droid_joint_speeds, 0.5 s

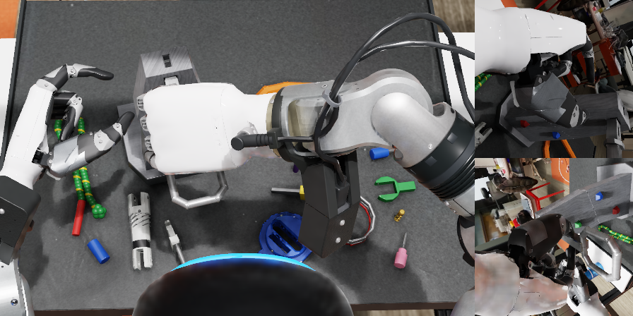R joints -81 -45 46 1 -47 -51 20, 312 47 238, 47 16 -87, -26 96 3, 13, tips 5 87 180, -5 117 177, -14 82 116, -32 84 115, -51 89 116. L joints -11 16 19 -11 0 8 -27, 367 125 228, 47 -88 1, -87 -46 -18, 42, tips -2 -67 185, -12 -128 180, -21 -81 116, -38 -83 114, -56 -87 113. Camera 2 17 861, 42 -3 -91, -1 -100 3

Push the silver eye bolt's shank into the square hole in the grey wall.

[-0.01, 0.02, 0.01, 0.05, -0.03, -0.01, -0.02, 1.00, 0.000, 0.000, 0.000, 0.000, 0.000, 0.000, 0.000, 0.000, 0.000, 0.000, 0.000, 0.000, 0.000, 0.000, 0.000, 0.00, 0.00, 0.00, 0.00, 0.00, 0.00, 0.00, 0.59, 0.000, 0.000, 0.000, 0.000, 0.000, 0.000, 0.000, 0.000, 0.000, 0.000, 0.000, 0.000, 0.000, 0.000, 0.000]
